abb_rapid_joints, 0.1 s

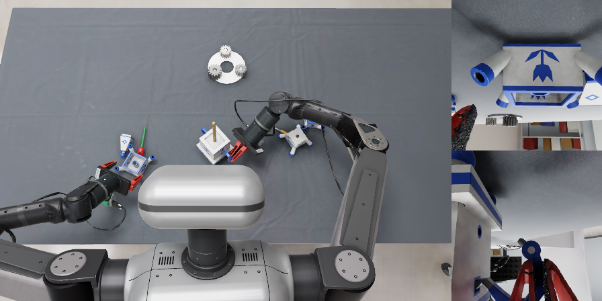R joints 17 152 -92 32 -67 96, 351 -63 82, -52 59 -62, -77 -64 4, 7. L joints 6 107 -35 86 54 113, 320 268 73, 60 -31 -74, 47 88 1, 89. Camera 30 -19 1142, 31 -2 -95, -3 -100 1
T_ROB_R: MoveAbsJ [17.4,151.6,-92.2,32.3,-67.3,96.0], vmax, fine, tool0;
T_ROB_R: g_MoveTo 6.7;
T_ROB_L: MoveAbsJ [5.5,107.2,-35.0,86.5,54.3,112.6], vmax, fine, tool0;
T_ROB_L: g_MoveTo 88.6;

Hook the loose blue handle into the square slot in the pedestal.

T_ROB_R: MoveAbsJ [17.5,151.7,-92.3,32.4,-67.0,96.0], vmax, fine, tool0;
T_ROB_R: g_MoveTo 0.0;
T_ROB_L: g_MoveTo 87.5;
